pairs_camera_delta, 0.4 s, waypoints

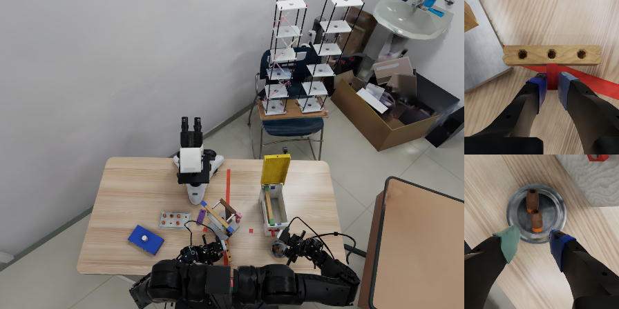R 228 404 1211, -36 28 89, 54 -71 45, 29. L -44 432 1236, 62 20 76, 32 82 -48, 10. Camera 1325, 1 -52 -85

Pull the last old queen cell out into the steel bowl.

R: position x=-1 y=+2 z=+0 rotation rx=-0.2 ry=+0.0 rz=-0.3 grip=+1 | L: position x=-137 y=-21 z=+14 rotation rx=-0.5 ry=-5.6 rz=-10.9 grip=-10
